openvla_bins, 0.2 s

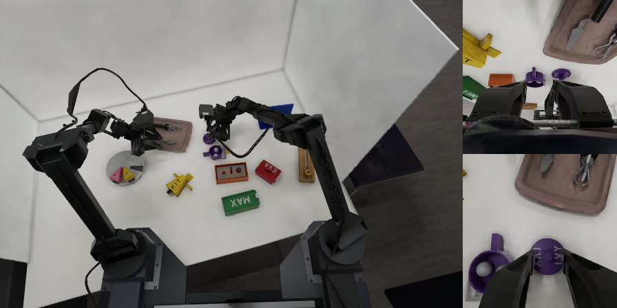R -85 -80 1061, -60 44 67, -13 -88 47, 29. L -261 -42 965, 67 28 69, -12 -87 47, 30. Camera 942, -1 -47 -88

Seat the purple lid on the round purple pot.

129 130 134 128 128 128 112 128 128 128 128 128 128 112
